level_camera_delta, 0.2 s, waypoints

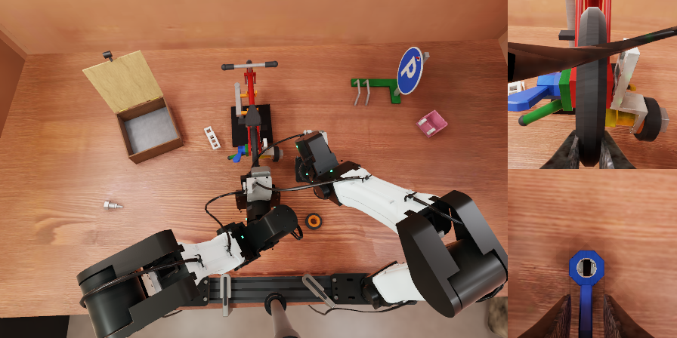R 139 763 272, -2 87 50, 100 0 5, 23. L -9 675 221, -6 26 96, 100 0 6, 15. Camera 786, -2 95 32, 100 2 0

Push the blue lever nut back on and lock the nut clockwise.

R500501500501500501496 L500500500499500500493
